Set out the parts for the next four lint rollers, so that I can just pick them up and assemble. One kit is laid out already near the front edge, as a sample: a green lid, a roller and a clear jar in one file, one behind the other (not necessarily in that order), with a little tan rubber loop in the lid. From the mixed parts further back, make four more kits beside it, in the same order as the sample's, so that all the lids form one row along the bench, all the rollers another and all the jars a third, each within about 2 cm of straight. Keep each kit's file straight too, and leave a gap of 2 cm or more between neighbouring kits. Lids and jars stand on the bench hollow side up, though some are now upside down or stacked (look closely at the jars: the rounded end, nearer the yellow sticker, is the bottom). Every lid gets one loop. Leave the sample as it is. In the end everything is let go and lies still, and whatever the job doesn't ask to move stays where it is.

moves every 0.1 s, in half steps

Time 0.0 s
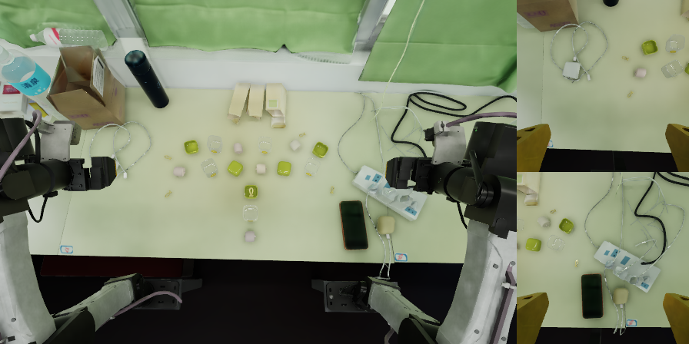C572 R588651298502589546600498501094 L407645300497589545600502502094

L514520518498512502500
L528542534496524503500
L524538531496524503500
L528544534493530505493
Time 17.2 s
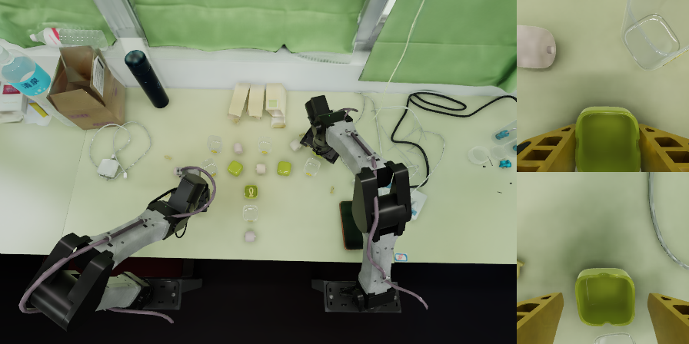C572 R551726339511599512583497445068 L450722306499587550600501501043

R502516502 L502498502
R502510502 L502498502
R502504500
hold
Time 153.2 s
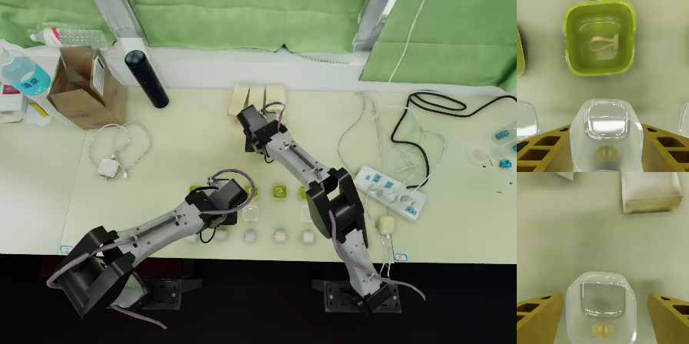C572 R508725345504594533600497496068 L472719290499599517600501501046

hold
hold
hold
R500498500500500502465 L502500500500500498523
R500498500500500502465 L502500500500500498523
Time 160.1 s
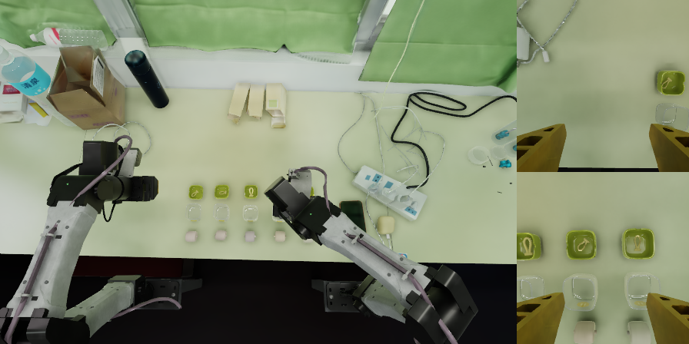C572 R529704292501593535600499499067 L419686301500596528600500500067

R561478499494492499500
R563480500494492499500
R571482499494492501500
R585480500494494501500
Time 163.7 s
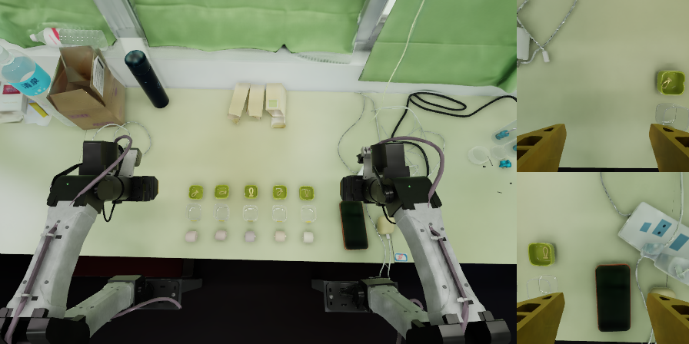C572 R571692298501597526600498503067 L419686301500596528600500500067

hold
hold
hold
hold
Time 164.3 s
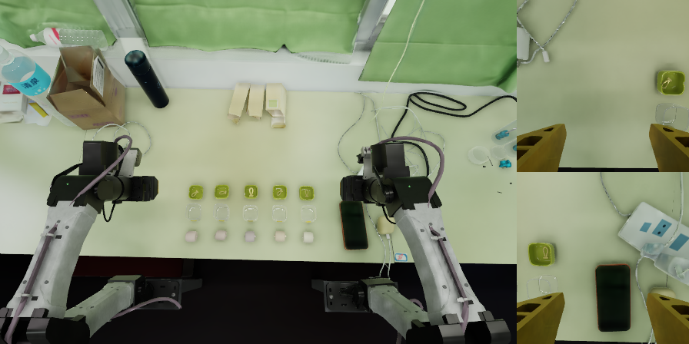C572 R571692298501597526600498503067 L419686301500596528600500500067

done
